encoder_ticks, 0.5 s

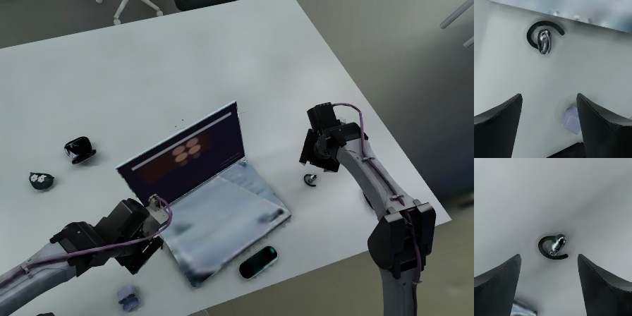R joints 18 135 123 -59 13 34, 489 -256 70, 36 -11 -93, -30 -95 0, 60. L joints -39 80 54 -46 0 1, 206 233 84, 24 -19 -95, -65 -76 -1, 58. Camera 64 -19 895, 47 0 -88, 4 -100 1
2257,3589,3447,1376,2193,2430,60,1602,2961,2665,1527,2046,2063,58

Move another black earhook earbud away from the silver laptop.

2257,3595,3449,1373,2193,2430,60,1647,3041,2718,1534,2163,2389,57
